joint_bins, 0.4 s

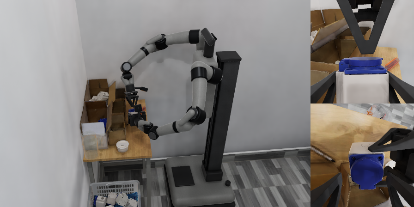R joints -79 15 -86 -58 -46 -60 -7, 443 10 162, -12 47 -87, -19 85 49, 59. L joints -26 52 -56 -90 45 -32 -42, 442 50 132, 24 -97 -7, -97 -24 -3, 64. Camera 489 1576 1247, -10 -82 -56, -99 12 0

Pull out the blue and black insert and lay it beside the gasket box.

133 126 128 126 121 136 131 170 128 128 128 128 128 128 128 67
